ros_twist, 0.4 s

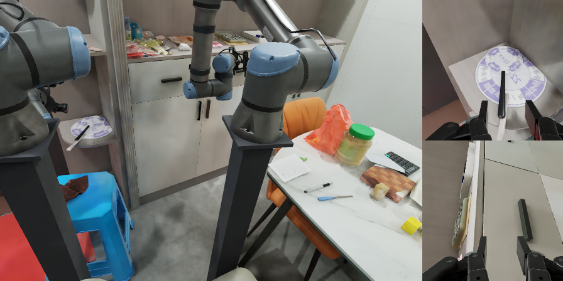R 681 -458 -9, 84 -50 -23, -31 -9 -95, 35. L 544 375 -214, 73 -15 -66, -18 -98 2, 42. Camera -565 -3 394, 78 -24 -57, -22 -97 11

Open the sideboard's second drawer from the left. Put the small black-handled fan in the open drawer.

right_twist: {linear: {x: 0.121, y: -0.023, z: -0.162}, angular: {x: -0.01, y: -0.33, z: -0.36}}
right_gripper: {position: 0.034}
left_twist: {linear: {x: 0.063, y: -0.025, z: -0.255}, angular: {x: -0.01, y: -0.18, z: -0.14}}
left_gripper: {position: 0.042}
